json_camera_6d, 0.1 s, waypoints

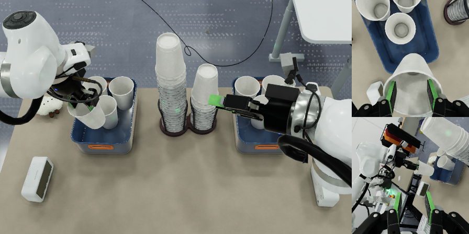R 93 -32 755, -86 -21 47, 44 17 88, 44. L -267 -32 983, 13 47 87, 95 21 -25, 56. Camera 1058, -2 -55 -83
{"right": {"position": [0.093, -0.032, 0.755], "rotation": [0.262, -0.963, 0.059, 0.437, 0.173, 0.883], "gripper": 0.044}, "left": {"position": [-0.267, -0.032, 0.983], "rotation": [0.297, -0.860, 0.416, 0.946, 0.206, -0.250], "gripper": 0.056}}

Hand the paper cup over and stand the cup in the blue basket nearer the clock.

{"right": {"position": [0.101, -0.031, 0.751], "rotation": [0.144, -0.973, -0.180, 0.495, -0.087, 0.864], "gripper": 0.044}, "left": {"position": [-0.295, -0.034, 1.012], "rotation": [0.236, -0.822, 0.518, 0.971, 0.185, -0.149], "gripper": 0.057}}
